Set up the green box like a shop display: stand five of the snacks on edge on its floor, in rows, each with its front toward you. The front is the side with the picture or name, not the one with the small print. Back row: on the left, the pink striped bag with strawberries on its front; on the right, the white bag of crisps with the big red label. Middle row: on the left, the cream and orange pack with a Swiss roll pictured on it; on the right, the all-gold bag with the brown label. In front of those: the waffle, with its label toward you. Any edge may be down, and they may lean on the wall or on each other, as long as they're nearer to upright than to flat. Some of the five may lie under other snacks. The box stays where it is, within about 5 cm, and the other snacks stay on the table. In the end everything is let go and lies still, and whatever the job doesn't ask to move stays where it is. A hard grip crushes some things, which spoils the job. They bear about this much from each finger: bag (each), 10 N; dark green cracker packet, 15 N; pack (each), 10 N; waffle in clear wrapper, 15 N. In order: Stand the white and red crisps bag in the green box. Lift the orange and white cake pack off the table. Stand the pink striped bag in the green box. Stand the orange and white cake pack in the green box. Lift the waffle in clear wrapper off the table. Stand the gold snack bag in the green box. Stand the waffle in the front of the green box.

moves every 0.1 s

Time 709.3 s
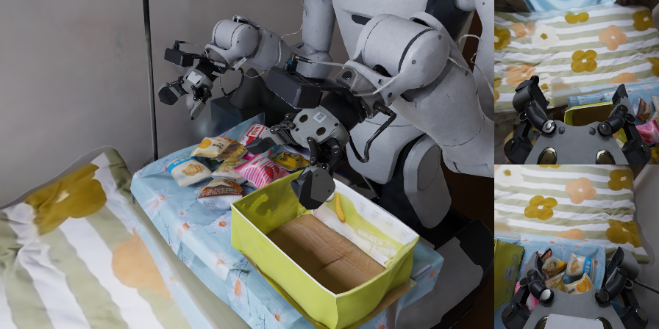C536 R454623473439556443431499572122e548620553 L506588359428558461452500588121e607603405

R505501503501499498467
R509502506502497496467
R518504512504494492477
R526506518505492489494
R529506521506491488500
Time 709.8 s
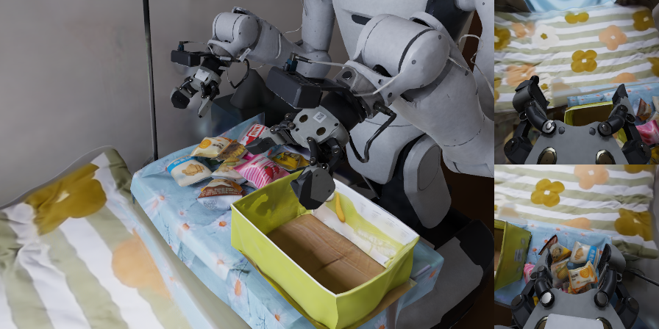C536 R463625478454567441424505565089e547620557 L506588359428558461452500588121e607603405

R529507522506491488500
R518503515504495492500e486491529
R518504515504495492500e483488535
R526507519507491490500
R519506516505494492500
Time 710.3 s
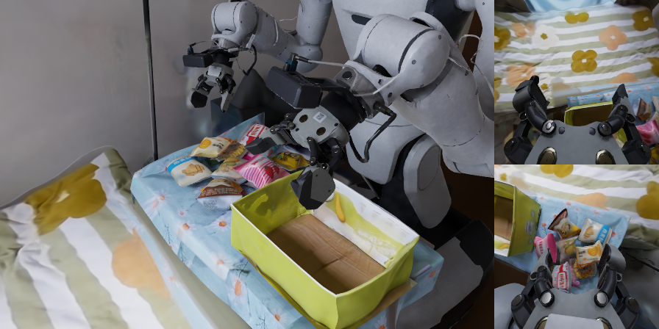C536 R476628486475578442418515556089e542615569 L506588359428558461452500588121e607603405

R518505515504494492500e484483532
R526507518506492489500e476472548
R517507518507493493500
R518508517506493493500
R526511518505492489500e489476529
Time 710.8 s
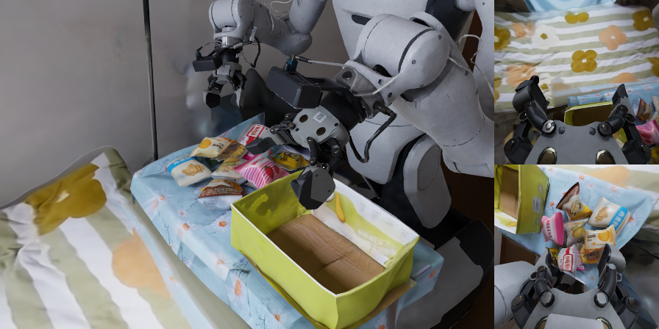C536 R487630492496584446415526547089e535607582 L506588359428558461452500588121e607603405

R520510517505494492500e488475528
R518512518506494492500
R523512517506493490500
R520511515505494491500e491480517
R516509513504495493500e489478518
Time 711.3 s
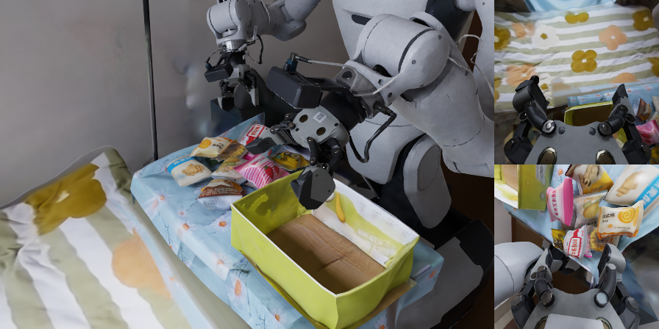C536 R498635499515587453415536540089e531598592 L506588359428558461452500588121e607603405

R514509513504495494500
R513508511504496495500
R511507508503497495500e489481512
R510505506502497496500e486476514
R506506508503497497500
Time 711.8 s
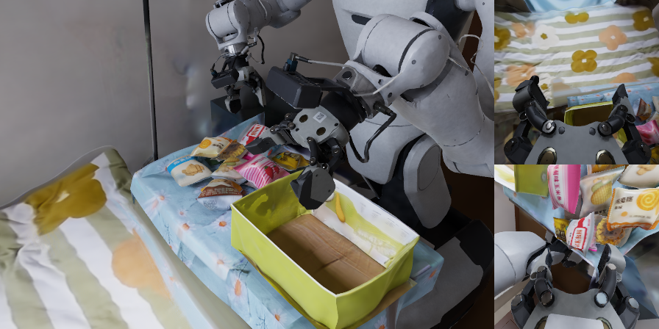C536 R503638503524587458416541536089e526589597 L506588359428558461452500588121e607603405

R507505506502498497500
R506504505501498497500e489480508
R507503504501498497500e486474510
R506505508503498498500
R504503505
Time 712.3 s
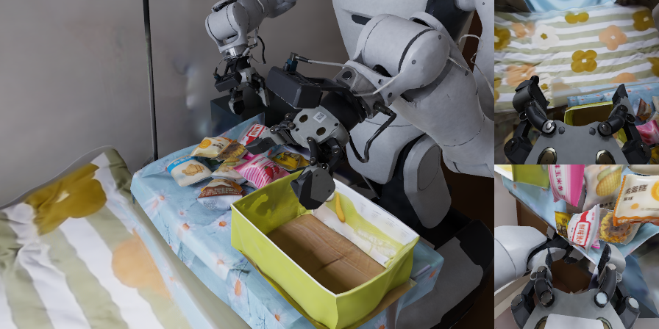C536 R506639505529587460417543535089e523582600 L506588359428558461452500588121e607603405

R502501502e496493502
Re496493502
hold
hold
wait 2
R502509498503500501500
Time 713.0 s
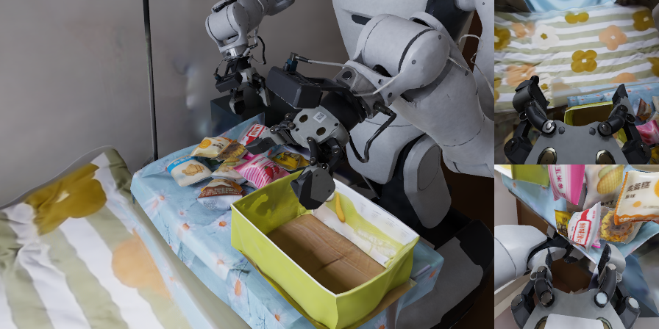C536 R506640505529587461417543535089e521581600 L506588359428558461452500588121e607603405

R503517496506499502500
R505524494508498503500e475493489
R504524492507498503500e478499487
R503519496506498502500
R503514494
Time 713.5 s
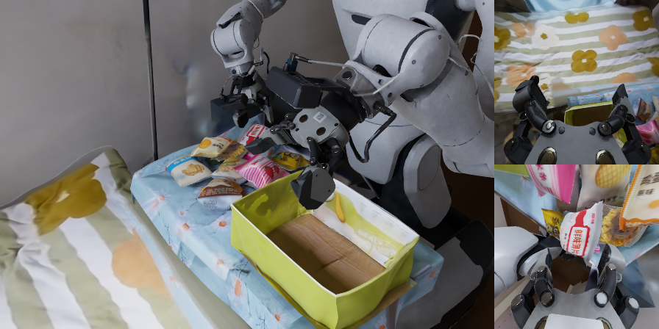C536 R508650503527592472415536538089e514581595 L506588359428558461452500588121e607603405

R504513493
R504512495e496500497
R503510496e494497498
R500507499
R500506498
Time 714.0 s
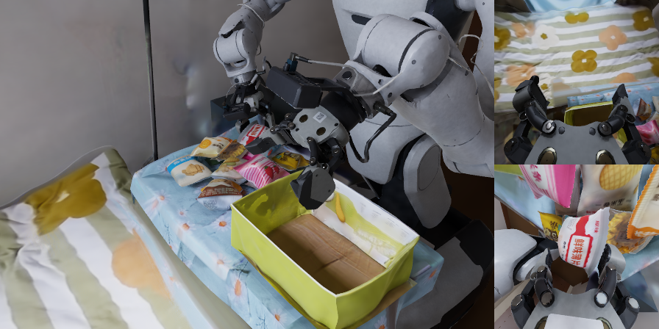C536 R510655501527592472415536538089e513583594 L506588359428558461452500588121e607603405

R501506497
R502506497
R502506497e497499499
R501505497e496497499
R500503500
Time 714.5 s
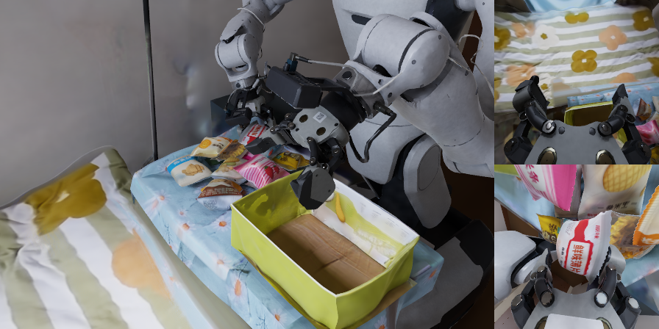C536 R511658500527592472415536538089e512584593 L506588359428558461452500588121e607603405

hold
hold
hold
R499500500500500501495
R499500500500500501495
R500500500500500500495
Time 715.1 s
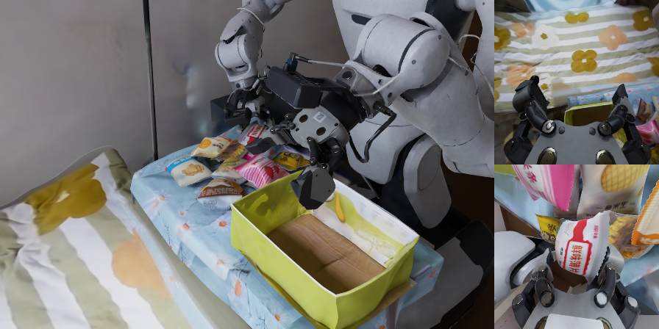C536 R510658500526592472415536538085e512584593 L506588359428558461452500588121e607603405

R500500500500500500495
R500500500500500500495
R500500500500500500495
R500500500500500500495
R500500500500500500495
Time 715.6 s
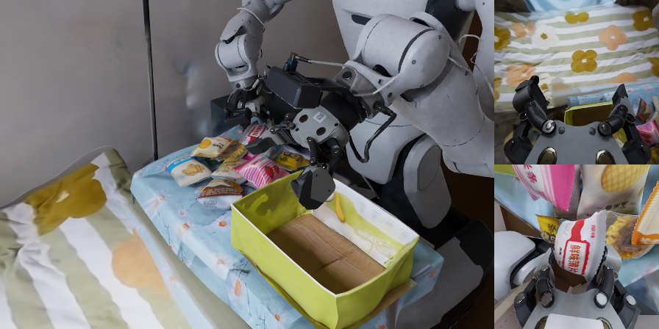C536 R511658500526592472415536538078e512584593 L506588359428558461452500588121e607603405

R500500500500500500495
R500500500500500500495
R500500500500500500495
R500500500500500500495
R500500500500500500495
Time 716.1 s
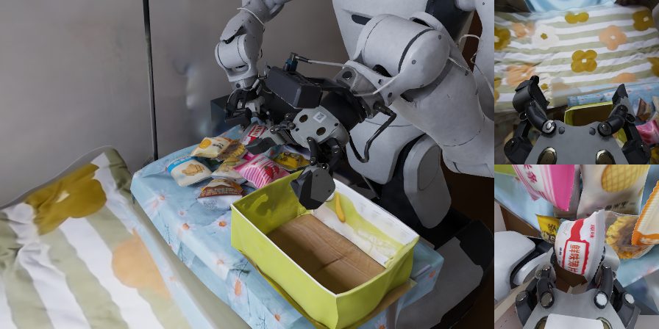C536 R511658500526592472415536538072e512584593 L506588359428558461452500588121e607603405

R500500500500500500495
R500500500500500500495
R500500500500500500495
R500500500500500500508
hold
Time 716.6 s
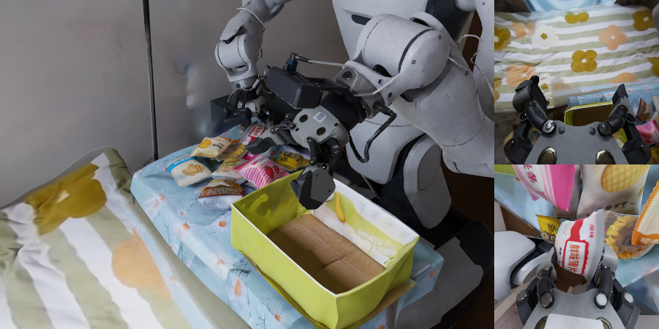C536 R511658500526592472415536538069e512583593 L506588359428558461452500588121e607603405

hold
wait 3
R500495501
R499491501
R497480502499499501500
R497472503499498502500
